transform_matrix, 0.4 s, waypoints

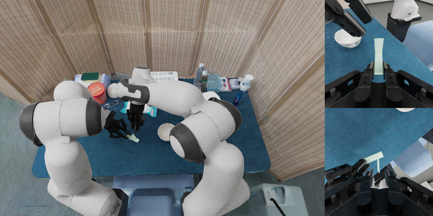R 357 110 188, -53 15 -83, -61 -75 26, 26. L 344 164 108, -31 -76 -57, -93 37 0, 18. Camera -89 -47 1122, 52 1 -85, 3 -100 1
right matrix: 0.586 -0.610 -0.533 0.357 -0.647 -0.748 0.146 0.110 -0.488 0.260 -0.833 0.188; gripper: 0.026
left matrix: -0.216 -0.927 -0.306 0.344 -0.530 0.374 -0.761 0.164 0.820 -0.002 -0.573 0.108; gripper: 0.018

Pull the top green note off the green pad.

right matrix: 0.586 -0.610 -0.533 0.332 -0.647 -0.749 0.145 0.119 -0.487 0.260 -0.834 0.148
left matrix: -0.214 -0.926 -0.310 0.343 -0.529 0.377 -0.760 0.165 0.821 0.002 -0.571 0.107; gripper: 0.000
